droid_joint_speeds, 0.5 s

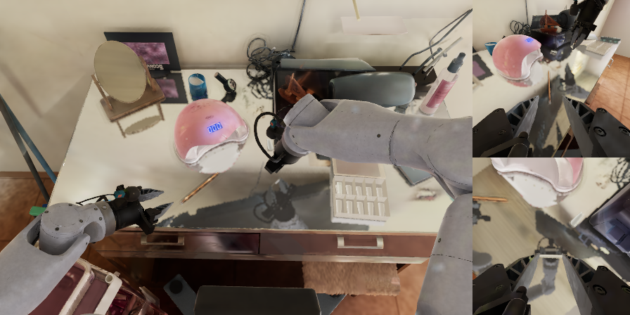R joints 14 -66 -41 -82 110 42 1, 503 -61 56, 20 20 -96, 74 -67 1, 36. L joints 123 -21 -98 -113 -47 13 -28, 384 225 72, 57 -62 -55, -73 -68 0, 39. Camera 13 5 860, 53 5 -84, 3 -100 -4

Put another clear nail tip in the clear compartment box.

[0.26, 0.18, -0.33, -0.10, -0.67, -0.19, 0.74, 0.65, 0.00, 0.00, 0.00, 0.00, 0.00, 0.00, 0.00, 0.52]
